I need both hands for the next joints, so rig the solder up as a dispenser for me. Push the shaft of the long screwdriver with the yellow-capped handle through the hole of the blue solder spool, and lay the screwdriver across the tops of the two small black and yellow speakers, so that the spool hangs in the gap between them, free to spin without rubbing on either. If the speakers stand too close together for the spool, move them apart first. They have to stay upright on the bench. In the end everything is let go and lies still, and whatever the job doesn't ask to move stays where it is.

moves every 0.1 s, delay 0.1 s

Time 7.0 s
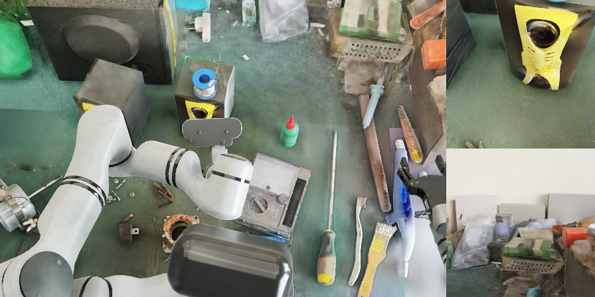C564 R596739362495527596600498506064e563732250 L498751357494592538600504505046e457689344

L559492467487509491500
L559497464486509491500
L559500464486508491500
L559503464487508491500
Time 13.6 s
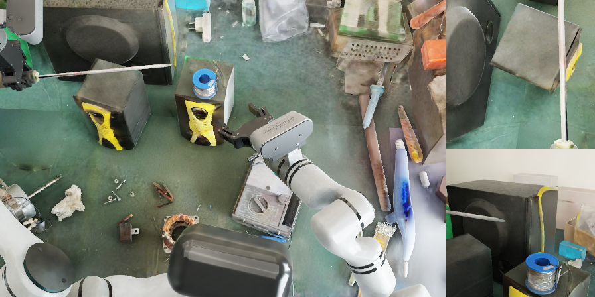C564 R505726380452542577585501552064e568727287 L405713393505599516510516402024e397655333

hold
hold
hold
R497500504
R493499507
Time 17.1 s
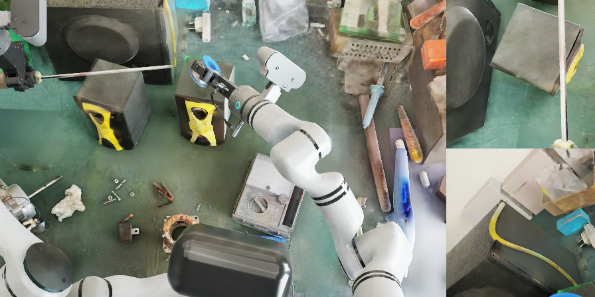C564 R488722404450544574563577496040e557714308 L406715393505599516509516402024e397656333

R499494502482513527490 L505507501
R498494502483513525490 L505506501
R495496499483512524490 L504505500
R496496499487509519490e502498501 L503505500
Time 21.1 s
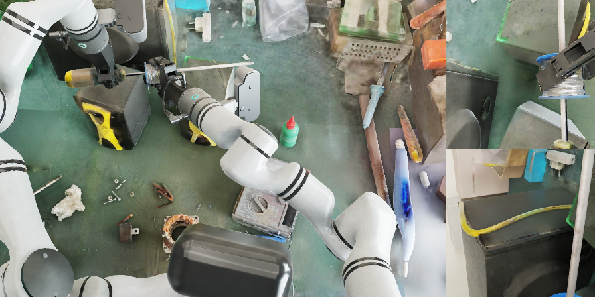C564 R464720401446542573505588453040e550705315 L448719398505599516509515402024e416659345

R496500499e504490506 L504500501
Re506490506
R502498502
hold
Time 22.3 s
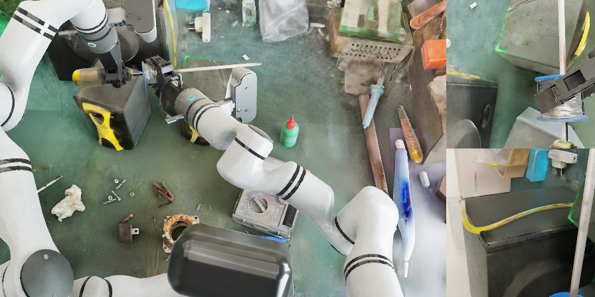C564 R463719401446541574505589454058e551702317 L449719398504599515510515402024e418659346

R501504498499500499505e508489506
R506500497
R507498493
R515494482
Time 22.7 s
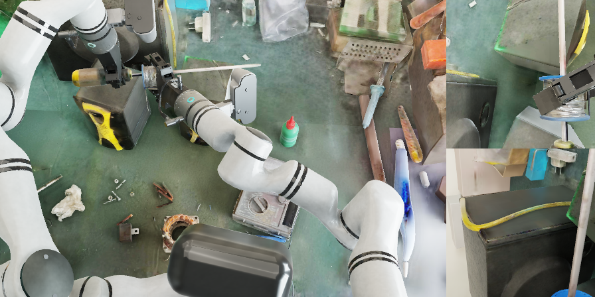C564 R463719399446541573505589454063e555700317 L449719398504599515510515402024e418659346

R523489474e526499498
R534484467e534499495 L501502503
R542482463 L500503506500502500490
R553488468 L499506510500505501490
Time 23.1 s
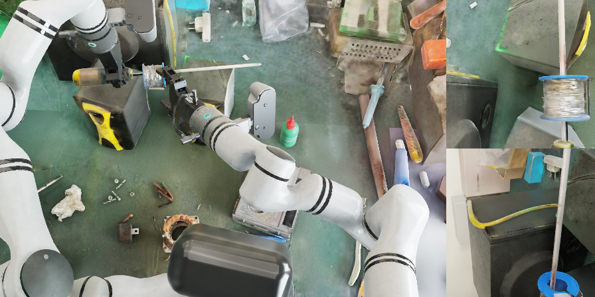C564 R472712387446541573506589454063e564701315 L449719399505599515509515402024e419659346

R561496475 L499508513501506501490
R564504485e550513466 L500510514501507500490
R560507489e546513459 L499510515500508500490
R547509492 L498508512500506500490
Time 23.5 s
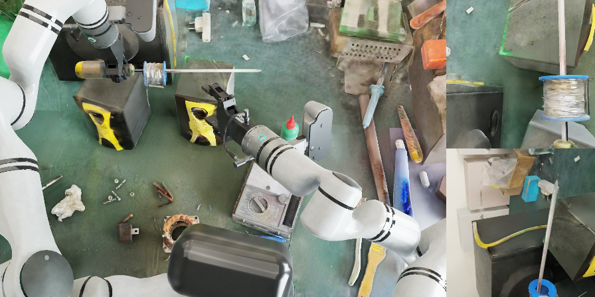C564 R494709376446541573506589455063e582703306 L448722404506599516499516401024e422660347

R535507495 L500505509500504500490
R519504497 L500503505
R510503499 L501502502
R503502499
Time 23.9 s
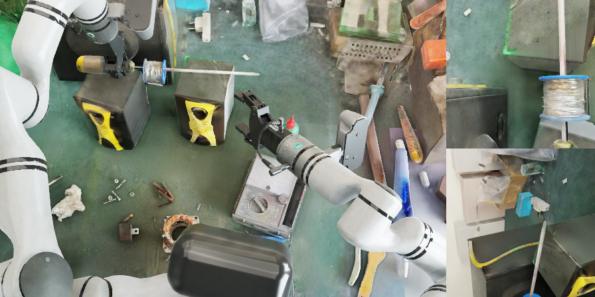C564 R506711374447542574506588454063e592704296 L448724407507599515494516401024e426660348

R502502500
R501502499
hold
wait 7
L499508500500501501490
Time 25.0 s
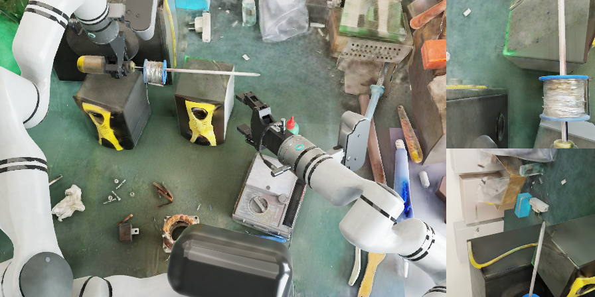C564 R507712374447542573505588453063e592704295 L448725407507599515494516401024e426660348

L499515500500502502490
L498518500500501502490
L499516500500500502490
L499511500
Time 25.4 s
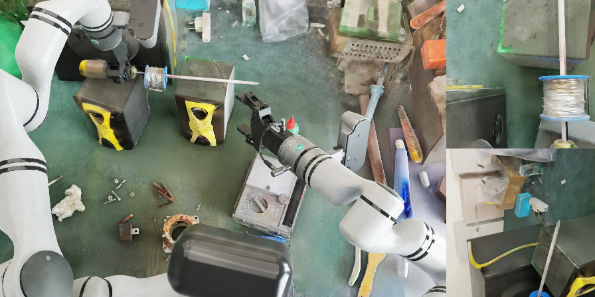C564 R507712374447542573505588453063e592704295 L448731407504599516491516402024e425663348

L499507500
L499503500
hold
hold
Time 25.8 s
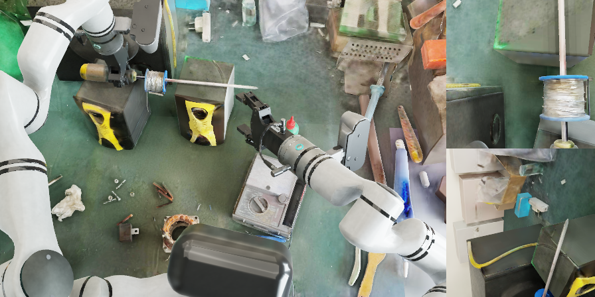C564 R507712374447542573505588453063e592704295 L448733407504599515491516402024e424664348

hold
L500500500500500501514
L500500500500500501514
L500499500500500500512
hold
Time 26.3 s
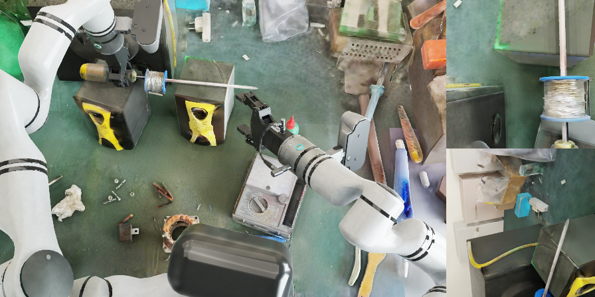C564 R507712374447542573505588453063e592704295 L448732407503599516491516402035e425664348

L499492498
L499484497
L496469493
L492458489
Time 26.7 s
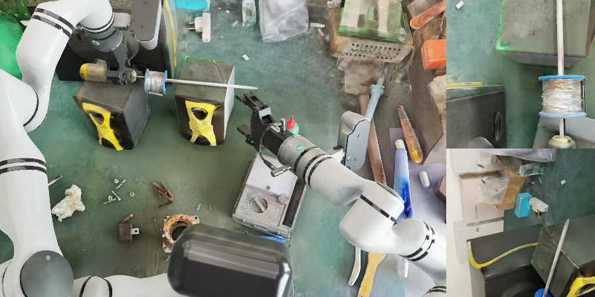C564 R507712374447542573505588453063e592704295 L447726406503599515491516402037e424661347

L484458486
L478464483
L480476486
L486485491
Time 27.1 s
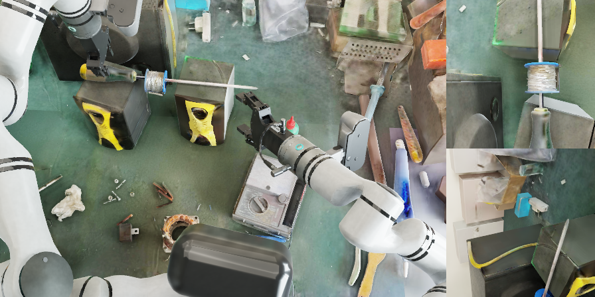C564 R507712374447542573505588453063e592704295 L441713401503599516491516402037e420654345

L494494495
L497498497
L499500498
hold
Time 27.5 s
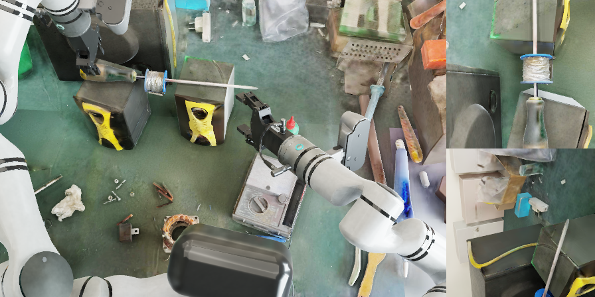C564 R507712374447542573505588453063e592704295 L439710400503599516491516402037e418653344

hold
hold
hold
hold
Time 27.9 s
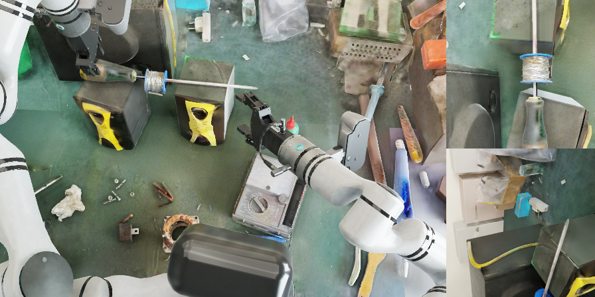C564 R507712374447542573505588453063e592704295 L439710400503599516491516402037e418653344

hold
hold
hold
hold
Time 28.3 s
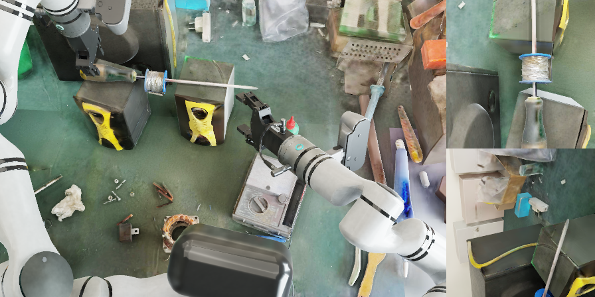C564 R507712374447542573505588453063e592704295 L439710400503599516491516402037e418653344

hold
hold
hold
hold
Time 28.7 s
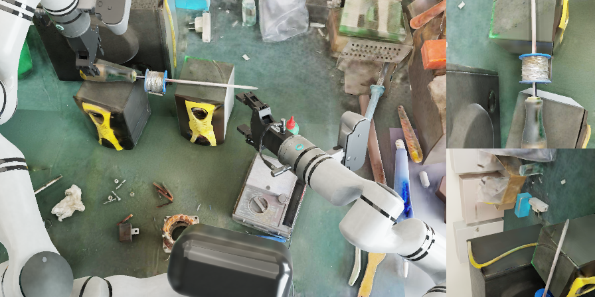C564 R507712374447542573505588453063e592704295 L439710400503599516491516402037e418653344

done
